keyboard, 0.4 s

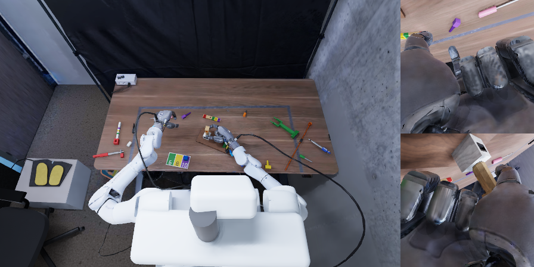R 16 1248 686, -83 52 18, -23 -2 -97, 33, tips -53 -144 239, -49 -184 239, -25 -147 137, -3 -149 133, 15 -155 126. L -171 1145 706, 23 96 18, -35 -9 93, 32, tips -72 146 227, -72 186 228, -35 153 129, -16 156 127, 5 164 120. Camera 1321, -2 88 48, 100 2 0

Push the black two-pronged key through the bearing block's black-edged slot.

R> d38 r14 s3 z3 L> a39 r2 w2 q9 l1 z8 thumb -1 -2 0 index -1 3 0
